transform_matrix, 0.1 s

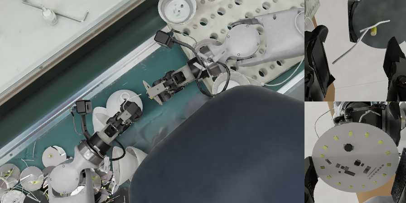R 306 -68 261, 19 94 -27, 4 -28 -96, 77. L 314 -11 223, 14 -98 13, -9 11 99, 50. Camera 190 25 1049, 13 -10 -99, -62 -78 0
right matrix: 0.980 0.041 0.194 0.306 -0.175 -0.280 0.944 -0.068 0.093 -0.959 -0.267 0.261; gripper: 0.077
left matrix: 0.987 -0.092 0.136 0.314 0.146 0.115 -0.983 -0.011 0.075 0.989 0.127 0.223; gripper: 0.050

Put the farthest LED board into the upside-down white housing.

right matrix: 0.981 0.146 0.127 0.306 -0.065 -0.373 0.926 -0.069 0.182 -0.916 -0.356 0.279; gripper: 0.066
left matrix: 0.968 -0.223 0.116 0.320 0.123 0.021 -0.992 -0.007 0.218 0.975 0.048 0.216
